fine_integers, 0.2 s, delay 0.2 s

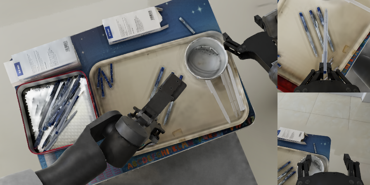R 366 -242 204, 82 8 -57, 11 -99 3, 72. L 270 7 81, 15 -30 -94, -89 -45 1, 7. Camera 186 73 1151, 14 -6 -99, -38 -93 0
36609,-24166,20443,-27482,-1790,-14508,7240,26968,675,8145,24941,-15289,4257,738

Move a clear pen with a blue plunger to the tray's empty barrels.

36609,-24166,20443,-27482,-1790,-14508,7240,24995,-5264,7574,22822,-17665,4131,0
